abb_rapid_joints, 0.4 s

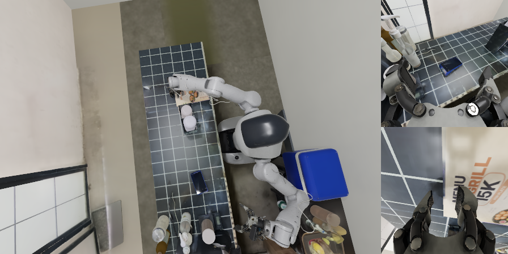R joints -141 73 69 -55 145 42 40, 532 -470 17, 15 1 -99, -99 -7 -15, 43. L joints -28 46 -23 -119 -37 -31 -61, 256 439 381, 88 -40 -26, -41 -91 1, 121. Camera 449 17 1332, -1 -13 -99, -99 15 -1
T_ROB_R: MoveAbsJ [-141.5,72.6,69.3,-55.4,144.6,42.2,39.6], vmax, fine, tool0;
T_ROB_R: g_MoveTo 43.4;
T_ROB_L: MoveAbsJ [-27.8,46.4,-23.3,-119.3,-36.6,-31.3,-61.2], vmax, fine, tool0;
T_ROB_L: g_MoveTo 120.6;

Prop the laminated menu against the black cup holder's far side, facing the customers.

T_ROB_R: MoveAbsJ [-141.7,73.3,68.3,-55.4,145.3,41.9,40.3], vmax, fine, tool0;
T_ROB_R: g_MoveTo 38.5;
